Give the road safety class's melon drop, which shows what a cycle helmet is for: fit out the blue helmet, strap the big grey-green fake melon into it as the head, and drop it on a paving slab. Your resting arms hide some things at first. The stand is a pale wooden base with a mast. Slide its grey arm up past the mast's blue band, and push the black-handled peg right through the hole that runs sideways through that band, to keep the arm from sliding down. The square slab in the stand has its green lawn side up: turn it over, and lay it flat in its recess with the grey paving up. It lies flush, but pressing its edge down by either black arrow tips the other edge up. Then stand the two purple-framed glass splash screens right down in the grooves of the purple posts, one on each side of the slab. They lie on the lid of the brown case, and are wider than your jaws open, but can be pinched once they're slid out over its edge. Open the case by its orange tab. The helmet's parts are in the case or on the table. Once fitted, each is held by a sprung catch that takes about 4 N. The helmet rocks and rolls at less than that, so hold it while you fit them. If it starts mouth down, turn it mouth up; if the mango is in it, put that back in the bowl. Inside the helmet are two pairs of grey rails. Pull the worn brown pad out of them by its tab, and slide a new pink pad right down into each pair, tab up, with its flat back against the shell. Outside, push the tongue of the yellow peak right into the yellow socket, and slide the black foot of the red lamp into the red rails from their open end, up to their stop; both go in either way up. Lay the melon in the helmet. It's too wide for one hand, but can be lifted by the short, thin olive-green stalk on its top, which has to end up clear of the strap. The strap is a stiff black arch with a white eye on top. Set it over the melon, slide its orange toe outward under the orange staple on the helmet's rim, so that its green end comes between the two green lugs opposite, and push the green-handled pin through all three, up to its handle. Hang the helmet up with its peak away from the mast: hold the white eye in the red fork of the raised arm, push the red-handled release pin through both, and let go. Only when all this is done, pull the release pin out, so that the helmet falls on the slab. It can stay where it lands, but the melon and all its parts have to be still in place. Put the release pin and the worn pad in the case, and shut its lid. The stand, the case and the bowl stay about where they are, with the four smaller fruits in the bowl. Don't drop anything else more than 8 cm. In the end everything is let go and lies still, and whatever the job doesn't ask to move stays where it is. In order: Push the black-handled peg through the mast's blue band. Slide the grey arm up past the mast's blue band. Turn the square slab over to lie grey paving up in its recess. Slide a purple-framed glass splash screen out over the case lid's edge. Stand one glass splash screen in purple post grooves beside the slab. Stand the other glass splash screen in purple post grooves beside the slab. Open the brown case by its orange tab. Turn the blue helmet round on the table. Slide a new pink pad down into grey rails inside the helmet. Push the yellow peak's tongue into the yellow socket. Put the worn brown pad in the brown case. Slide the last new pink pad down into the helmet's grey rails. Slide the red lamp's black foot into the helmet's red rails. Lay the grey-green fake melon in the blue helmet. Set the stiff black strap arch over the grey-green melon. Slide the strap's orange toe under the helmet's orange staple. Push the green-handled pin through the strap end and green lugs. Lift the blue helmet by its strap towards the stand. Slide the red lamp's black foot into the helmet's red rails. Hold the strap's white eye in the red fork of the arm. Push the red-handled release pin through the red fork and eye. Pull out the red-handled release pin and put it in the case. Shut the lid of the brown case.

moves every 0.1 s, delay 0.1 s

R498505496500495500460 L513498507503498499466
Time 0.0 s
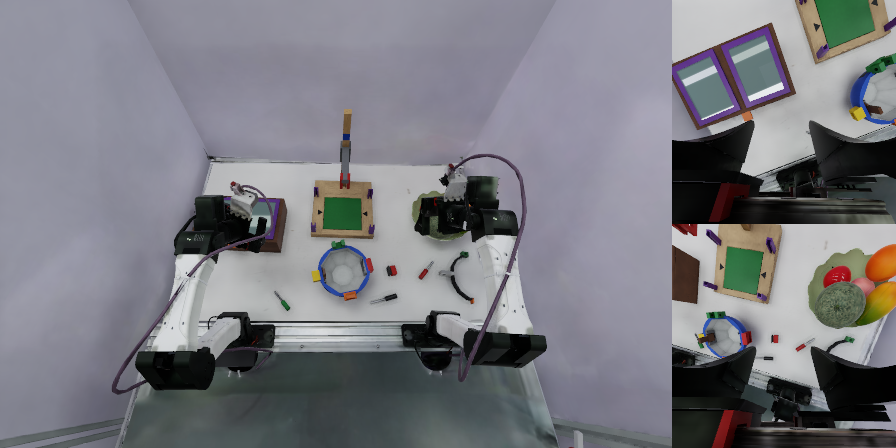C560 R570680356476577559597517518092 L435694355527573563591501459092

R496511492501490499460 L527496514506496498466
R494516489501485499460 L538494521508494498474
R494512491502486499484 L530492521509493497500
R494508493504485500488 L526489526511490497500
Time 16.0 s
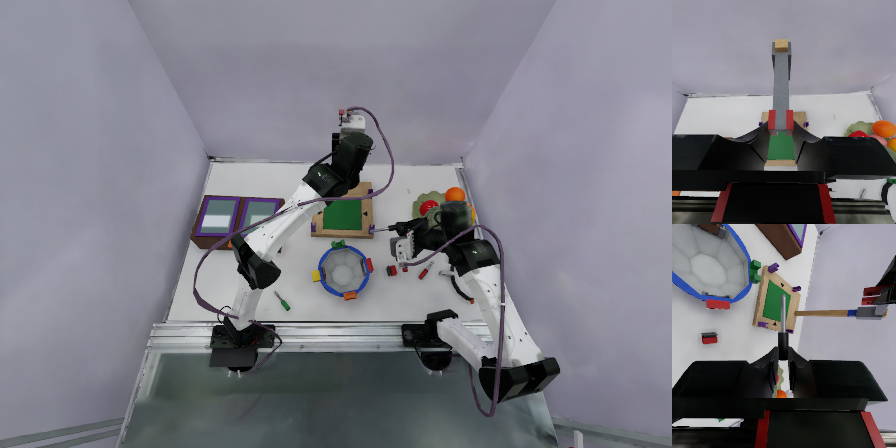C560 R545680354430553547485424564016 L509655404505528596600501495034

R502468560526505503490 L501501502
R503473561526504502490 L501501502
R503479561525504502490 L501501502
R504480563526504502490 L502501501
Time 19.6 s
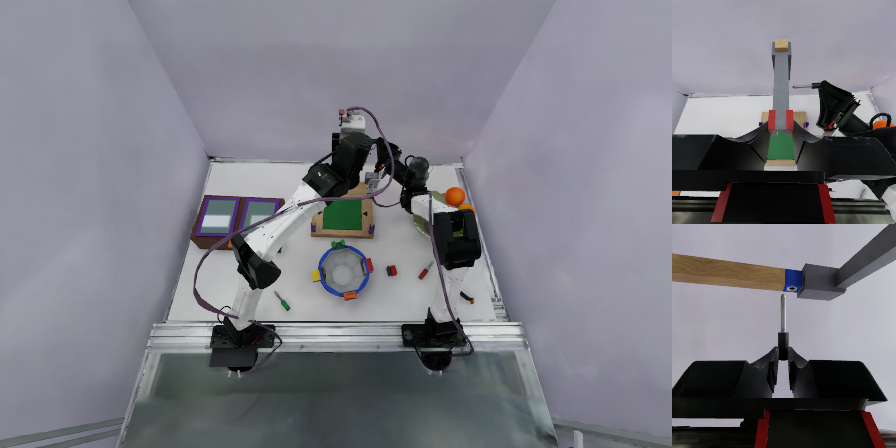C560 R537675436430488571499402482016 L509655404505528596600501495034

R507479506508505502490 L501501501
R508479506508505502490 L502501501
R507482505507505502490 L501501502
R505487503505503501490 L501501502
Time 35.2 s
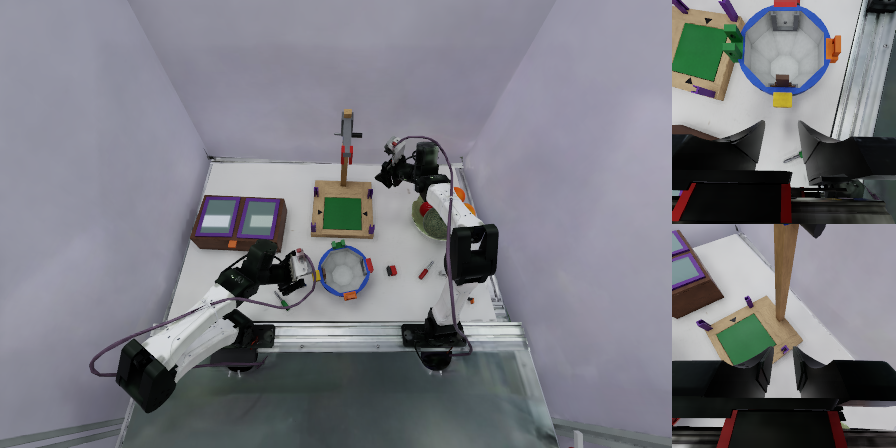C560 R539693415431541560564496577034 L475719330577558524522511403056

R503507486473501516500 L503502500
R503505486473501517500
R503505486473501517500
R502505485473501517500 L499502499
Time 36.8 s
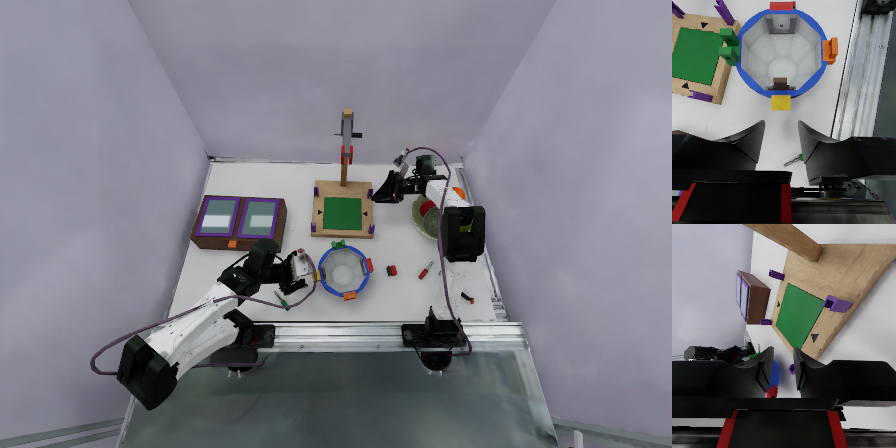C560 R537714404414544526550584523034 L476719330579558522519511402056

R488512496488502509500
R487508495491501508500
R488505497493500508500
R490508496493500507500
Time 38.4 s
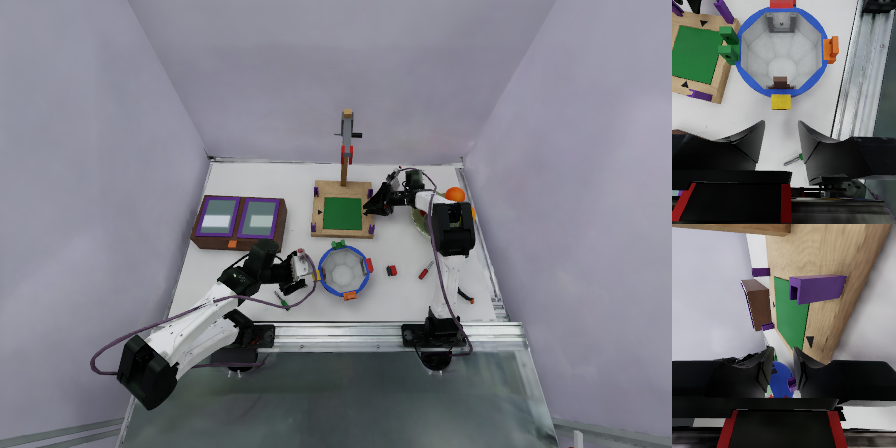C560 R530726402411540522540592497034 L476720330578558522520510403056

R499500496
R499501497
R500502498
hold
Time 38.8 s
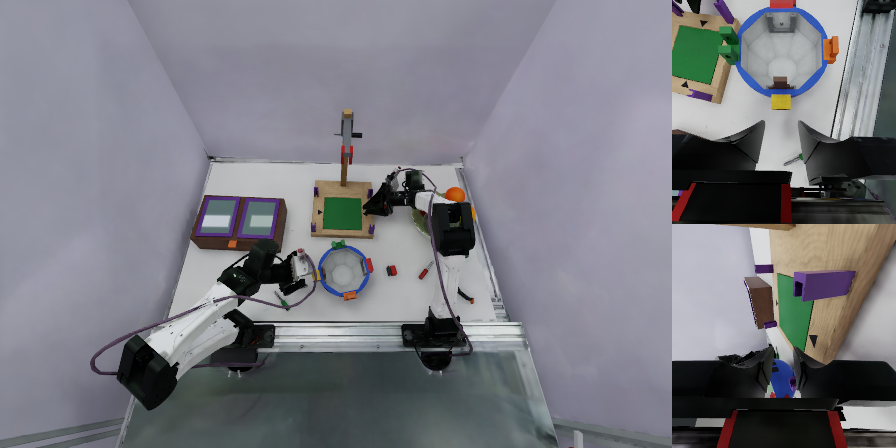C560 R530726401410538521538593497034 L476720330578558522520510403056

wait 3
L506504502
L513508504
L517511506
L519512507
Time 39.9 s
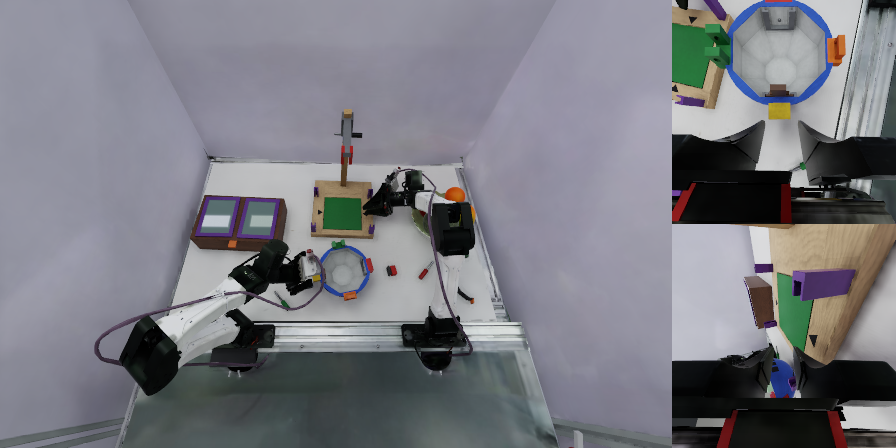C560 R530726401410538521538593497034 L481724331577560521519510402056

L512504505
L512505504
L512505504
L510503504
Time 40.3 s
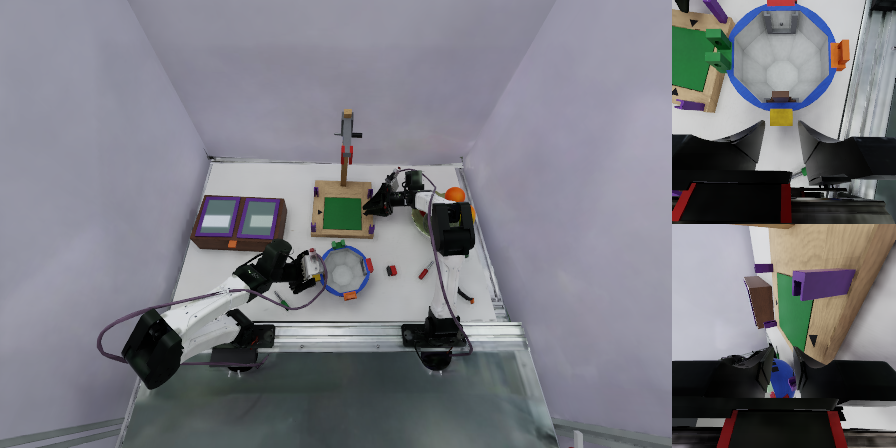C560 R530726401410538521538593497034 L483725332578560521519510402056

L507501503
L505500503
L504499502
L504500501
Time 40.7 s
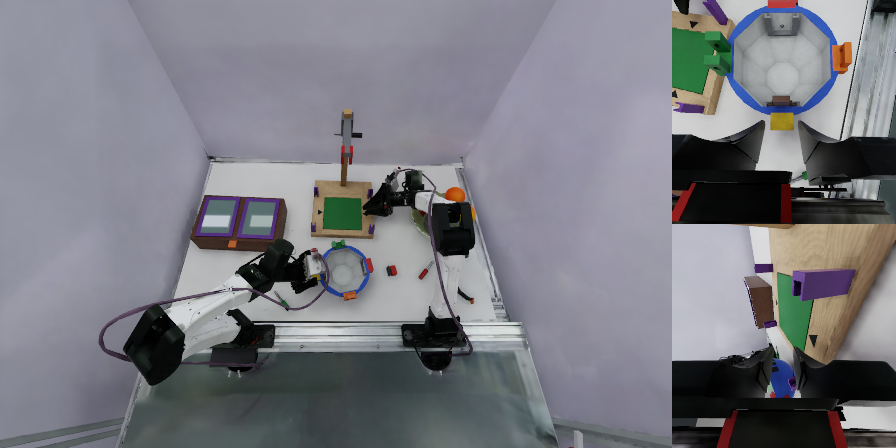C560 R530726401410538521538593497034 L484726332578559521519510402056

L504500501
L503501500
L502501500
hold
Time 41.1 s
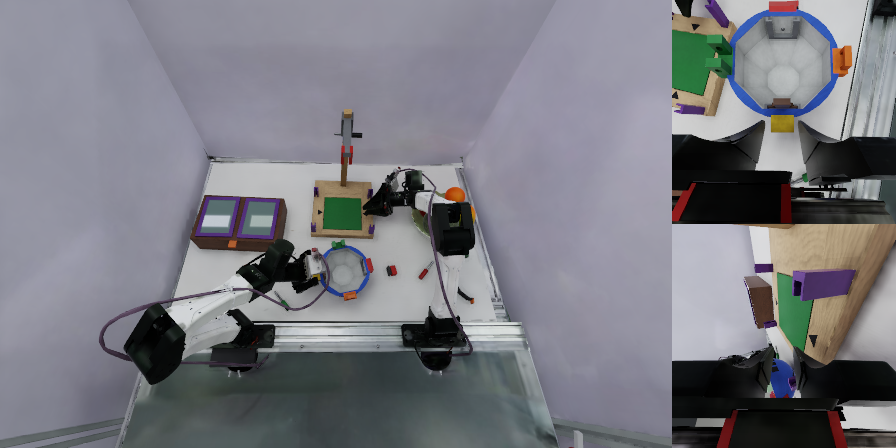C560 R530726401410538521538593497034 L485726333578558522520510402056

hold
hold
hold
L500500500500500500460
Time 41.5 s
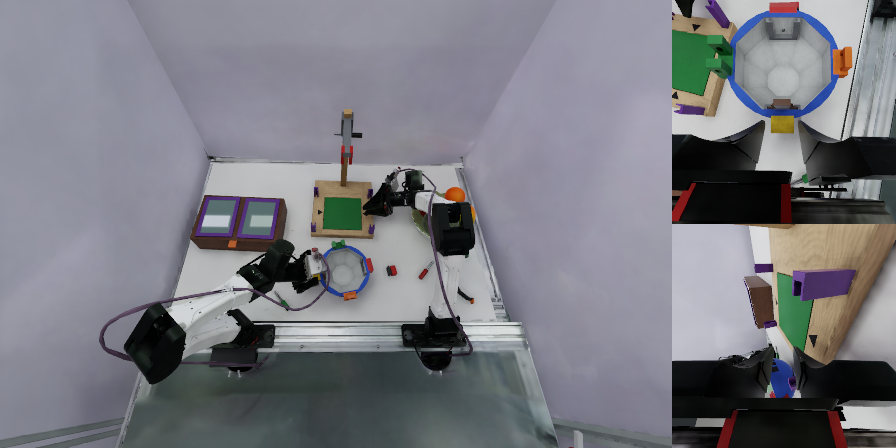C560 R530726401410538521538593497034 L485726333579558522520510403056

L500501500500500500460
L500500500500500500460
L499500500500500500467
L500500500500500500467
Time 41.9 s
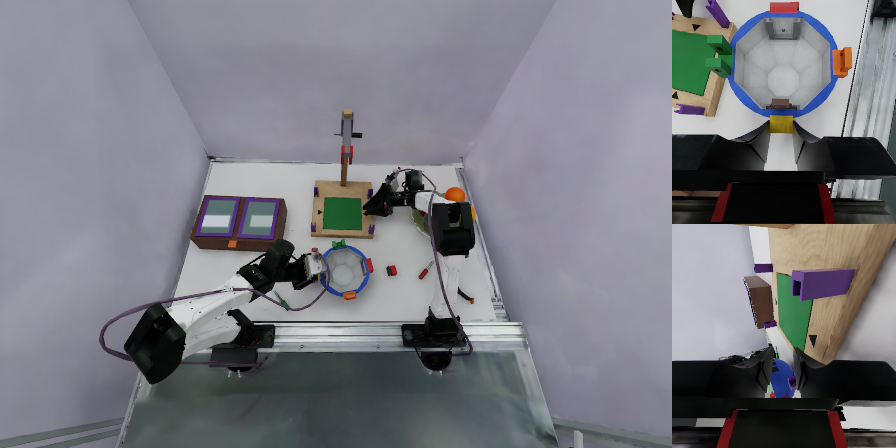C560 R530726401410538521538592497034 L485726333579558522520510403034

L500501500500500500467
L500500500
L500500500
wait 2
L489501489499501501490
L481502480498502502490
L479502477497502503490
L478502475497502503490
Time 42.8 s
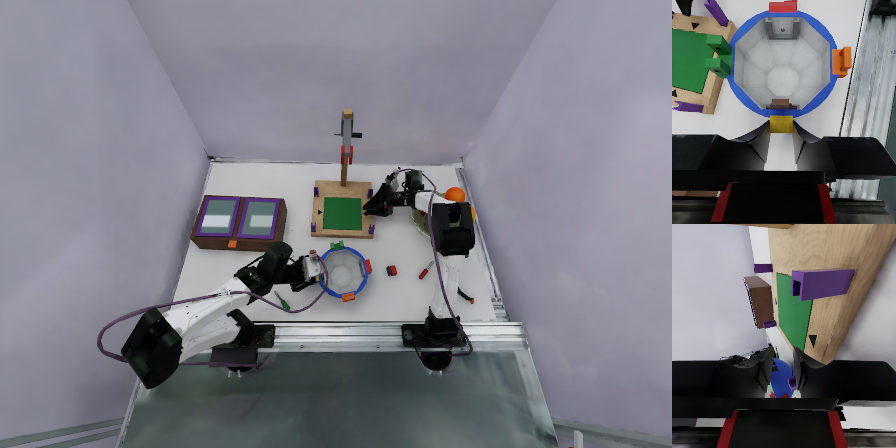C560 R530726401410538521538592497034 L483726330579558522520511403034

L480502478497503502490
L481502480498503501490
L483502482498503501490
L486501484498503500490
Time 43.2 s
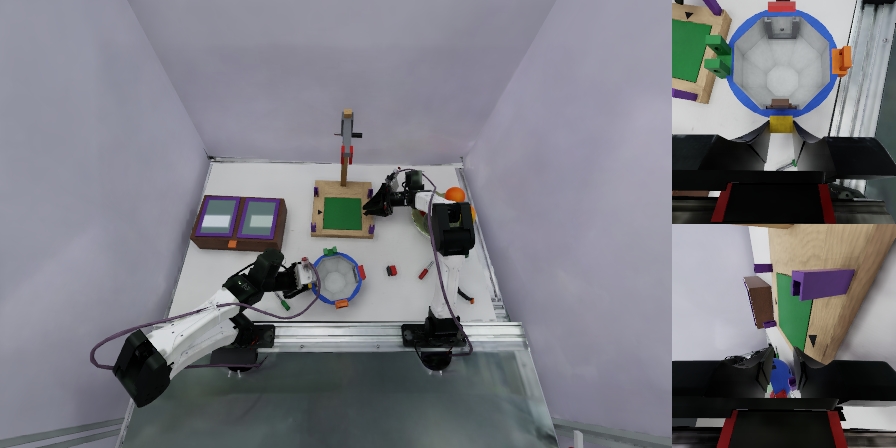C560 R530726401410538521538592497034 L477726325578559522520511403034

L489501486498503500490
L489501487498503500490
L490500488499502499490
L490500488
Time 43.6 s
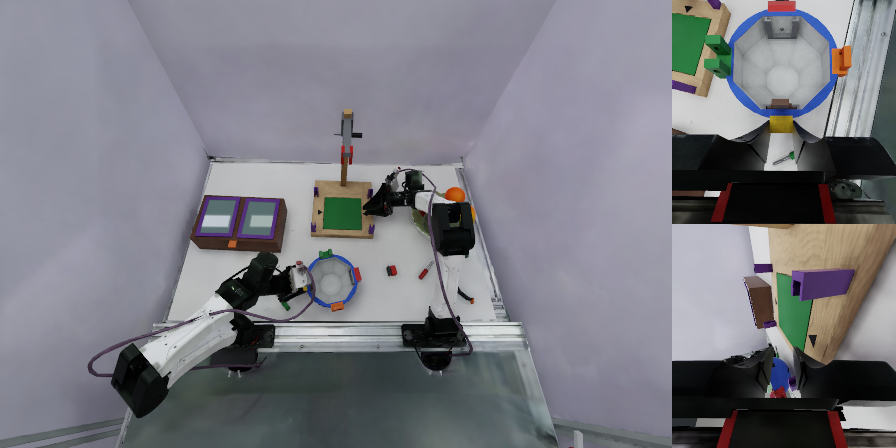C560 R530726401410538521538592497034 L474726323578559523521511403034

L491500488
L494499490499503499490
L497499492499503499490
L499499493499504499490
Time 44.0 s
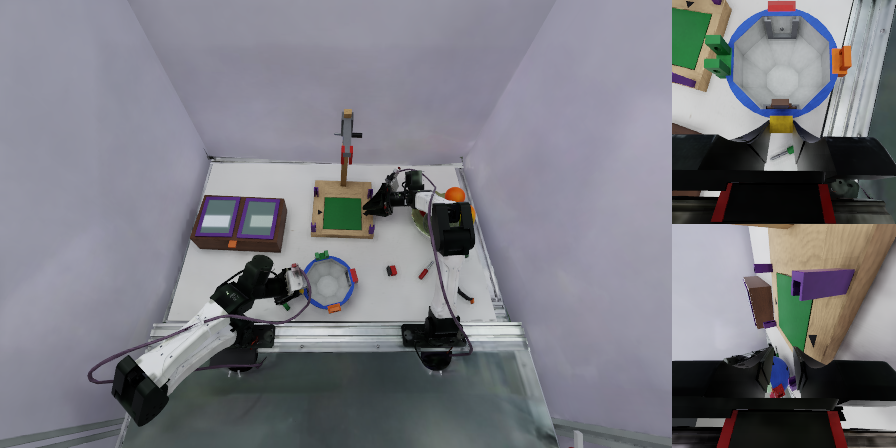C560 R530726401410538521538592497034 L472726322578558525522511403034

L499499494499504499490
L500499494499504499490
L500499494499504499490
L500499494499503500490
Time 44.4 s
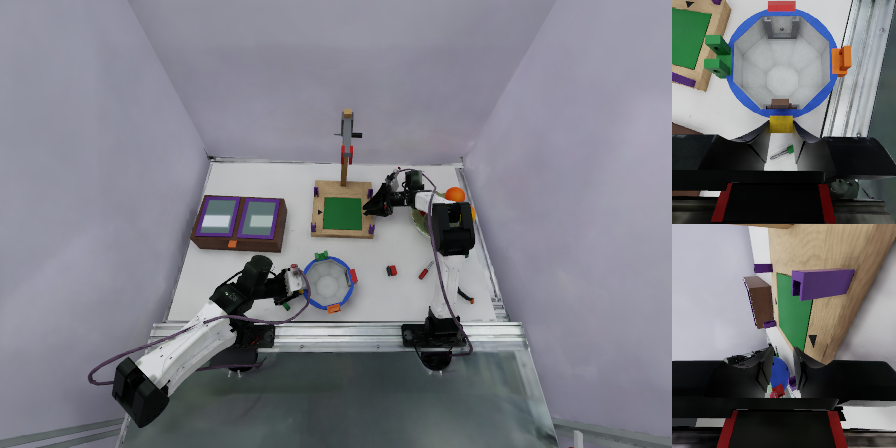C560 R530726401410538521538592497034 L471726321578558524522511403034

L501499495
L501499496
L501499497
L502497499
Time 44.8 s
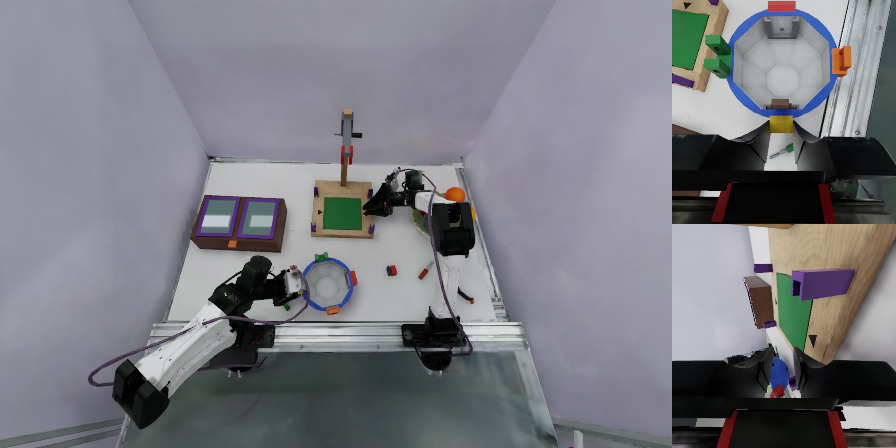C560 R530726401410538521538592497034 L471726321578558523521511403034

L502497499
L502497500
L501497501
L501497501
L501497501
L501497501
L501497501
L501497501
L501497501
L501497502
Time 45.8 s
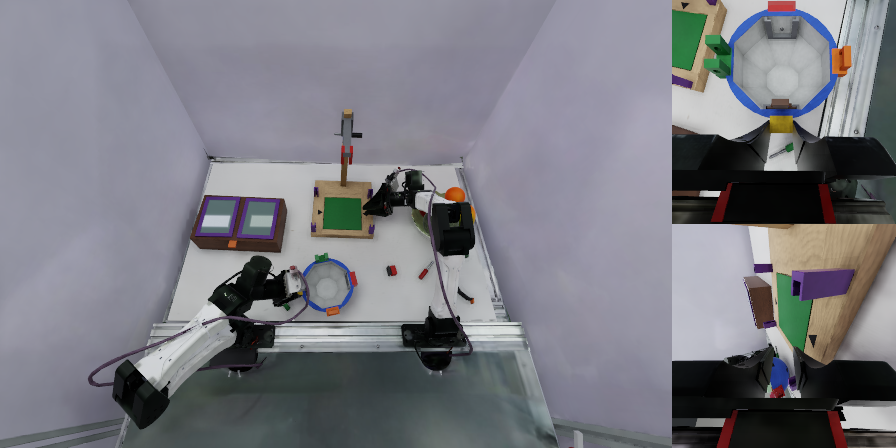C560 R530726401410538521538592497034 L471726320578558522520511403034

L501498502
L501498502
L501498502
L501498502
L501498502
L501498502501500499522
L501498502501500499522
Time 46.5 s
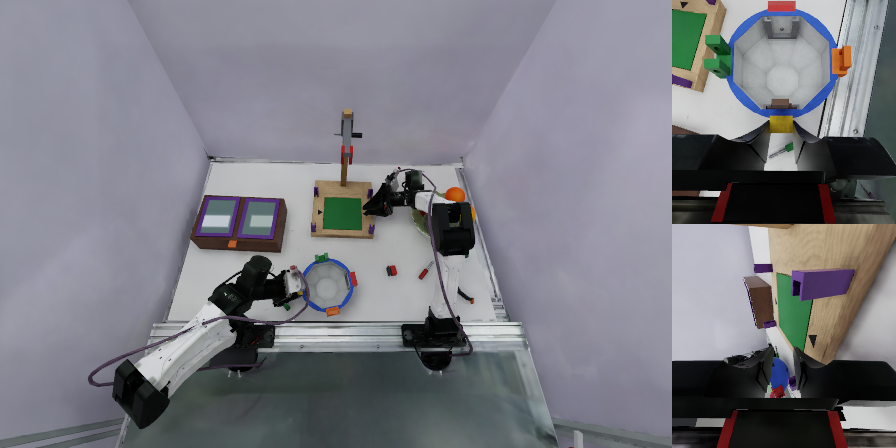C560 R530726401410538521538592497034 L471726320578558522520510403034

L501498502501500499521
L499500502
L498503502
L497504501
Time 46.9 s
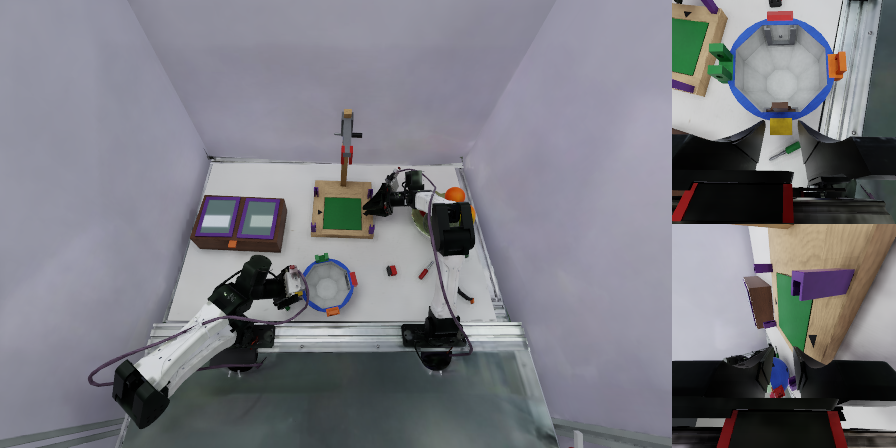C560 R530726401410538521538592497034 L472724320580556521519511402055

L497504501
L497504501
L498504501
L498504501
L498504501
L489498499
L481492495
L474486492
L473481486499503501500
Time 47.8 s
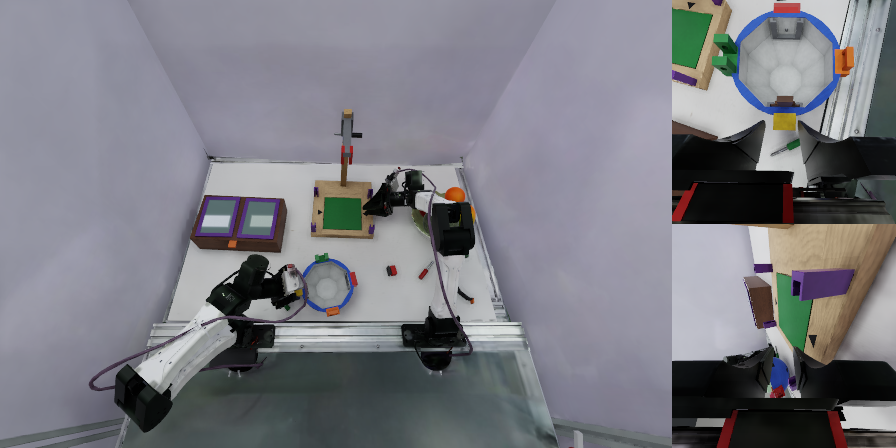C560 R530726401410538521538592497034 L469724321578557525523511403055

R499500491 L483478496494500502460
R499500481 L492480507487496505460
R499500481 L500487507487496504460
R499491489 L502487517486492505483
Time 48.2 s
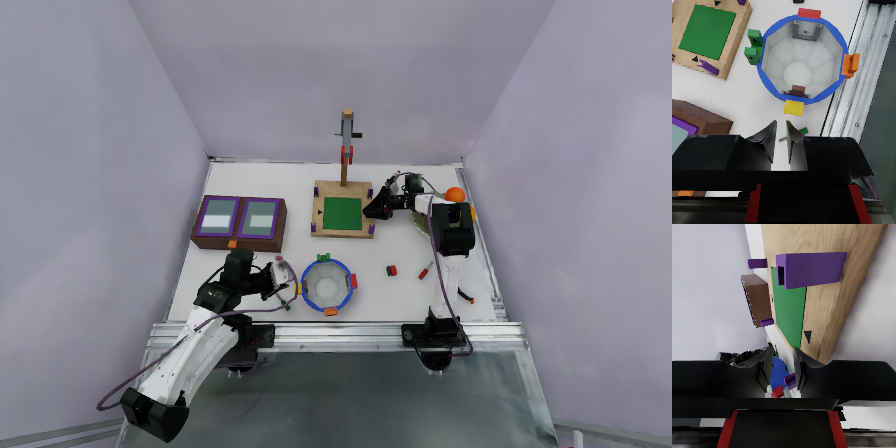C560 R530731396410539518538592491034 L463715326575560529530509405012

R498482502507500501500 L500486524487486505488
R497481505508500501500 L500484522490487504500
R497483504506500501500 L501485529490485505500
R498486502505500500500 L501490532490483505500
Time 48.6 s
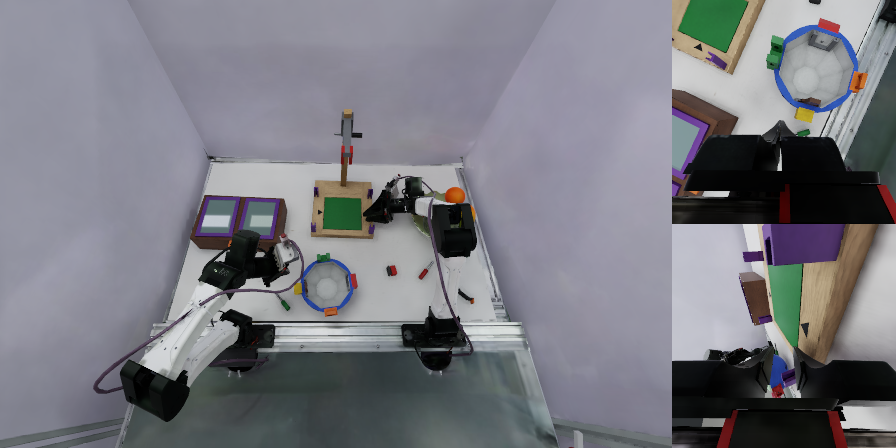C560 R530729396410539520538592494034 L463712333568567530541500409000

R498487501503500500500 L502489530492485505500
R498491501 L504487536493483504500
R499497500 L504489538493482504500
R500502500 L505490537494483504500
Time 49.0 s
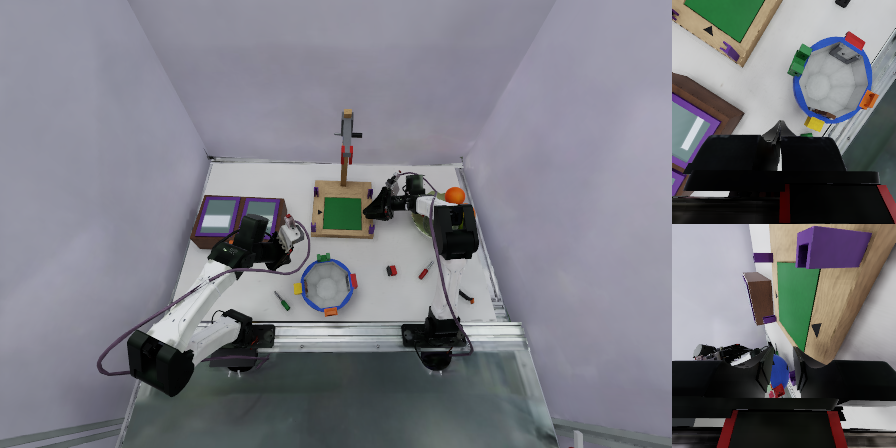C560 R530725396410538521538592498034 L464710341560573533552495415000

R500504500 L506493540494482504500
R500504500 L507496541495482504500
R501503500 L507496540495482504500
R500503499 L508499543496482503500
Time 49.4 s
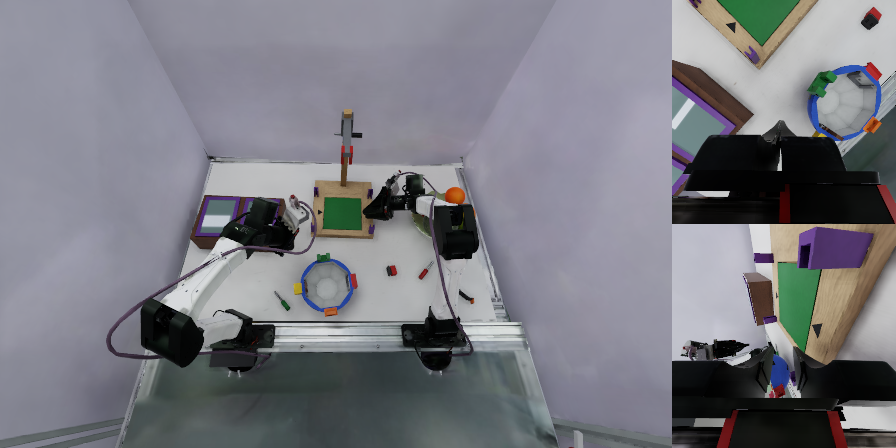C560 R530725396410538521538592498034 L467709355549579537568492427000

R500503499 L508501544496481503500
R500503499 L509502544497481503500
R500503499 L510505545498481504500
R500503499 L511507544498481504500
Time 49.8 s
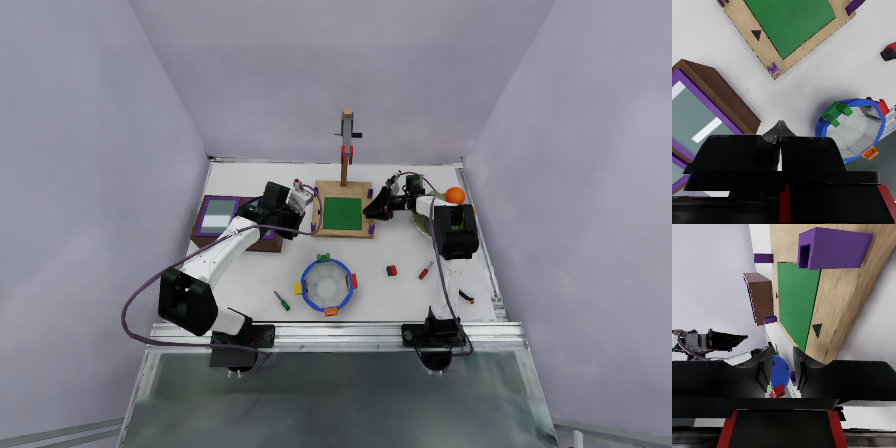C560 R530725396410538521538592498034 L469711366541582540578491438000

R500503499 L511508544499481503500
R500503499 L510511545499480503500
R500503499 L510514544500480503500
R500503500 L511516544500480503500
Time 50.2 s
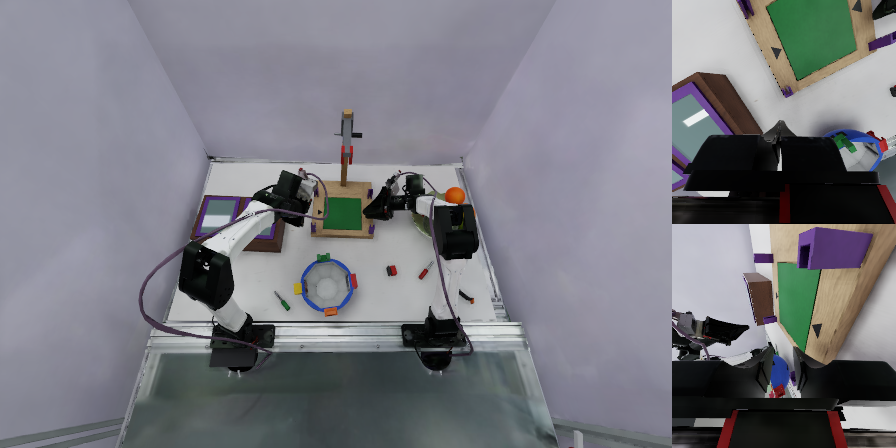C560 R530725396410538521538592498034 L473716380529585544589493455000

R500502499 L508511531501485502500
R500502499 L508512530501485502500
R500502499 L508514531502484503500
R500502499 L511518539502483503500
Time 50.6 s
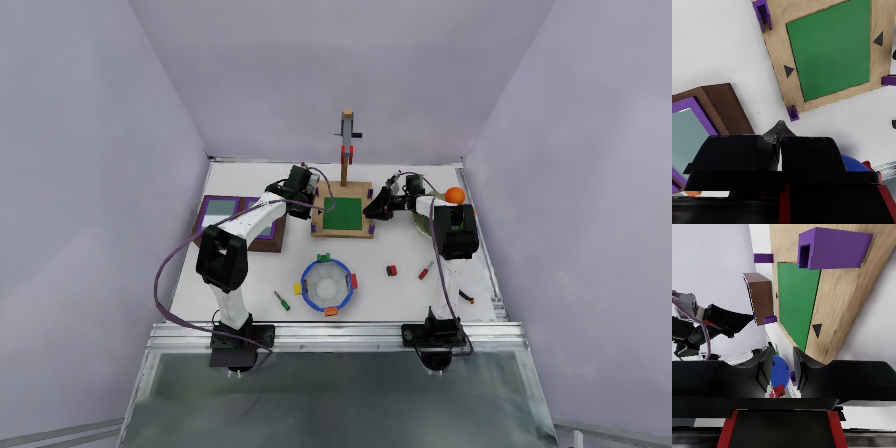C560 R530725396410538521538592498034 L475721389521586546594495467000

R500502500 L509517530501486503500
R500502499 L509520526501486503500
R500502500 L510518526502485503500
L513517530503485503500
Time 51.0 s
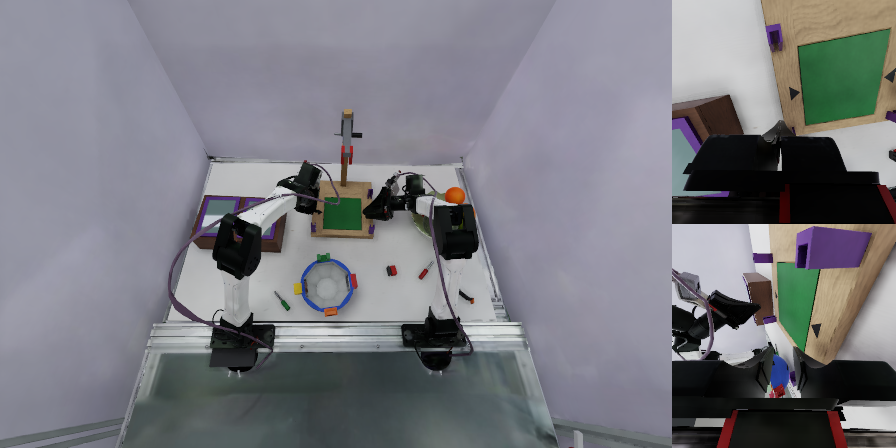C560 R530726396410538521538592497034 L479728399512587549598497481000

L511515524503488503500
L513511514502491503500
L515503507501493502500
L519498506502495502500
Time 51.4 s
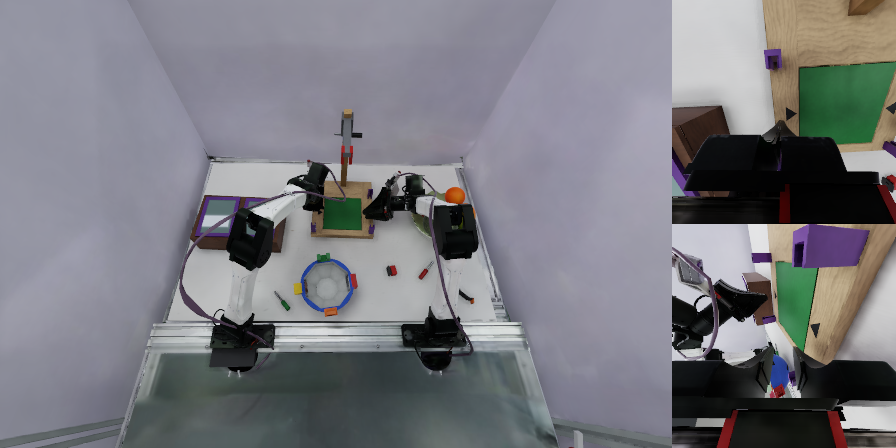C560 R530726396410538521538592497034 L482733404506586550599499490000

L517499502501496502500
L511503497499497503500
L506506496498497504500
L505505497498497504500
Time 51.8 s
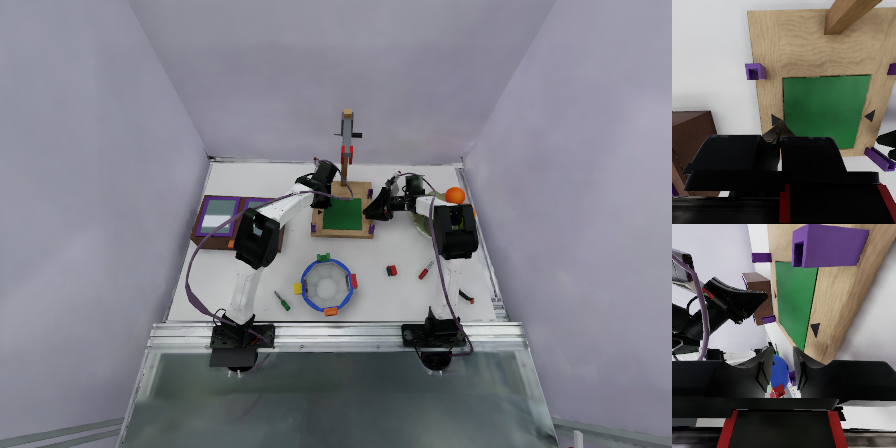C560 R530726396410538521538592497034 L489733406507585553600497492000

L505504498498498504500
L506503497498498504500
L505503497498498504500
L502503496498498504500
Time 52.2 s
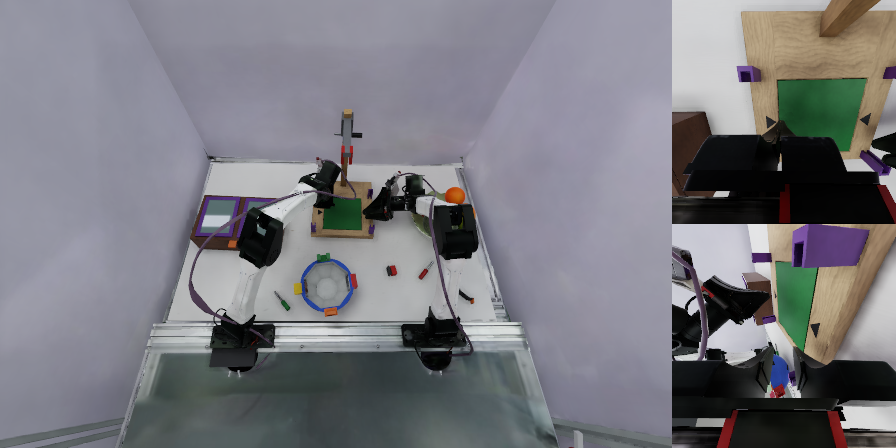C560 R530726396410538521538592497034 L492733407506584553600497493000

L499503495498499504500
L497503495498499504500
L497503495498499504500
L497503496498499504500
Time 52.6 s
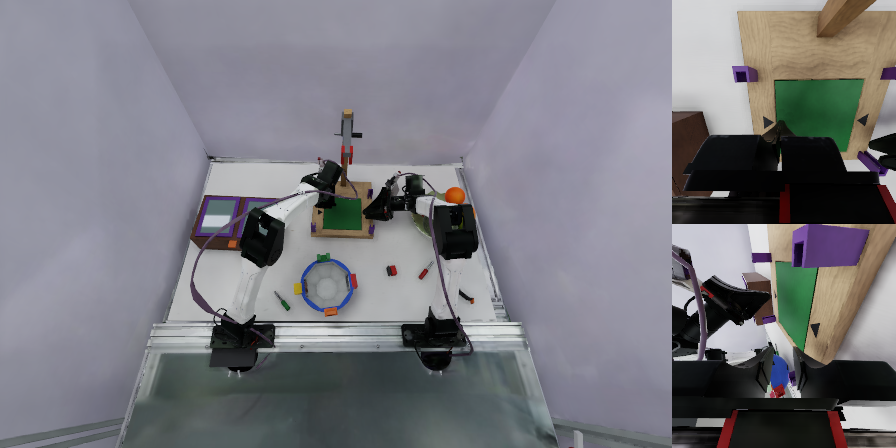C560 R530726396410538521538592497034 L492733407506585553600497493000

L497503496498499504500
L498502496499499503500
L498502496
L499501497
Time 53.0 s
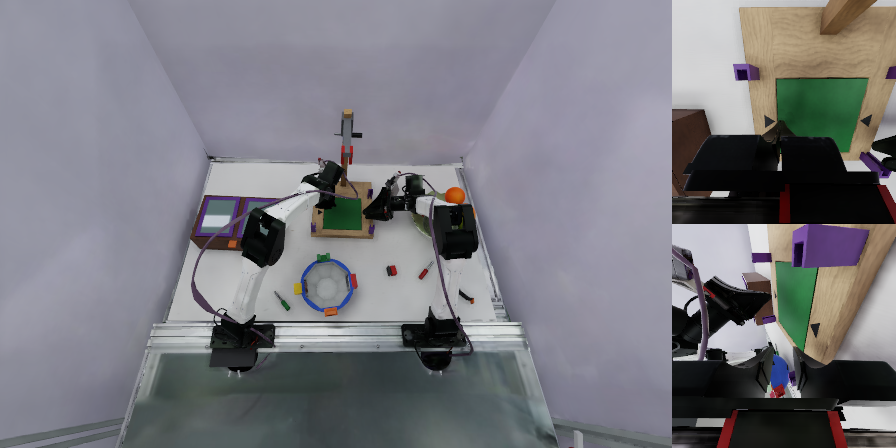C560 R530726396410538521538592497034 L492733406503585552600500494000

L499501499
L498501499
hold
hold
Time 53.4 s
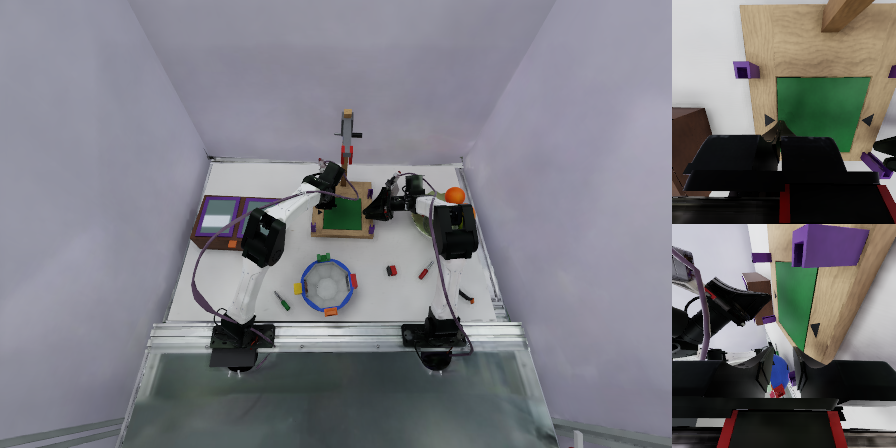C560 R530726396410538521538592497034 L492734406502585552600500495000

L501505501
L503508502502500499500
L504513500
L504517499501500500500
L505512499
L505508503
L504510504
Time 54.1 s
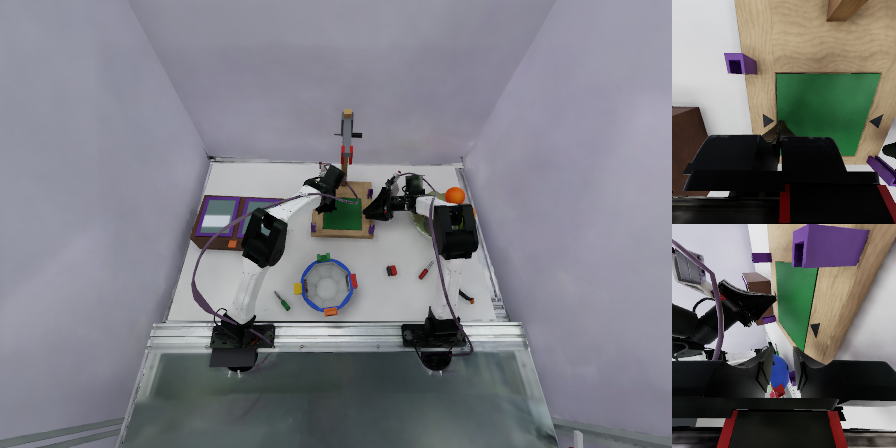C560 R530726396410538521538592497034 L492737405502586552600501495000

L502513503
L501514502
L500515501
L499515501
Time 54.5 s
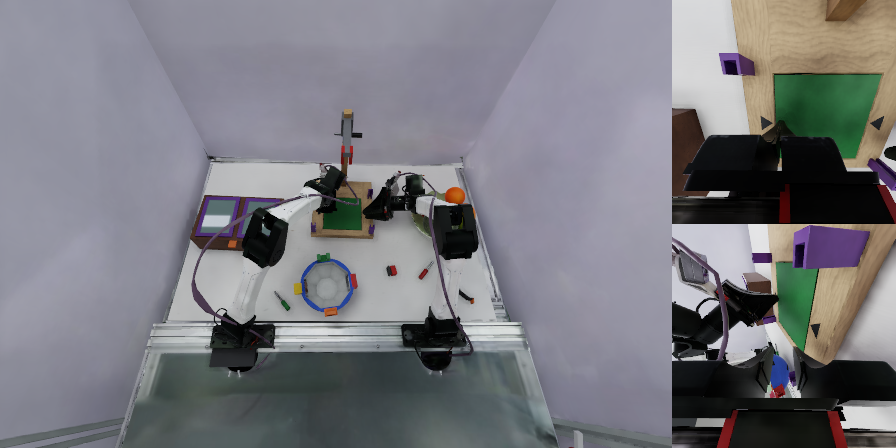C560 R530726396410538521538592497034 L492739405502585552600501495000

L500514501500500500500
L500512501
L500509501
L500509500
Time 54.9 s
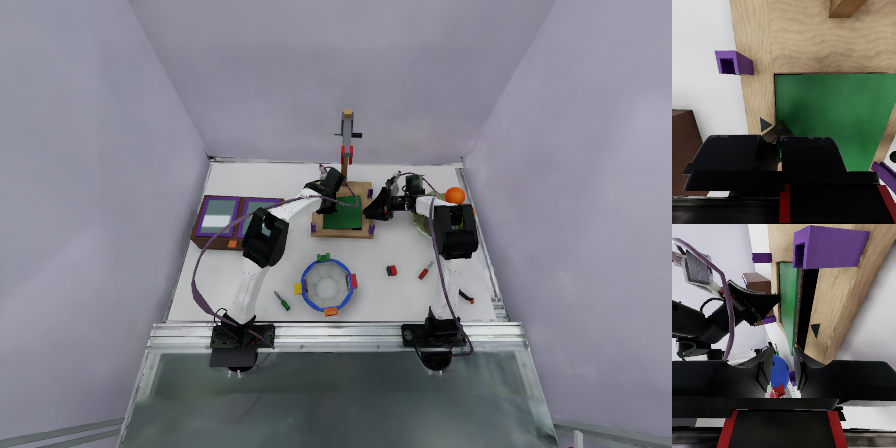C560 R530726396410538521538592497034 L492740405502585553600501495000

L500509500
L500509500
L500509500
L500508500
L500506500
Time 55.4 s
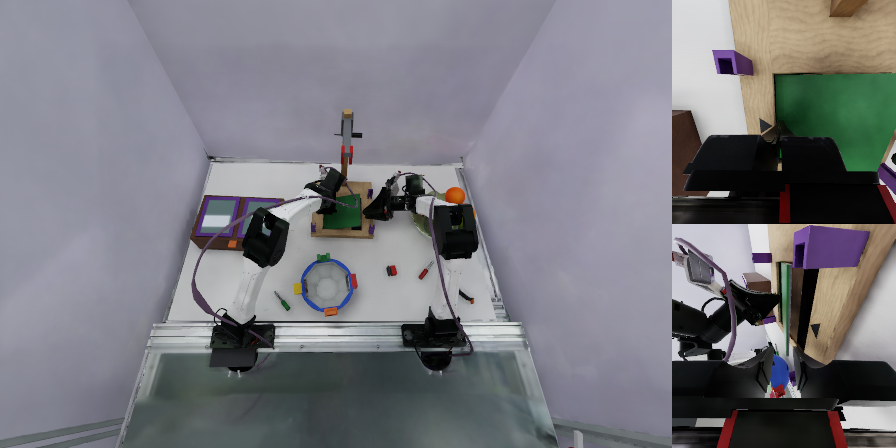C560 R530726396410538521538592497034 L492741405502585553600501495000

L500504500
L500504499
L500504499
L500504499
L500504499
L500504499
R494502501 L500504499
R489504502 L500504499
R489504502 L500504499
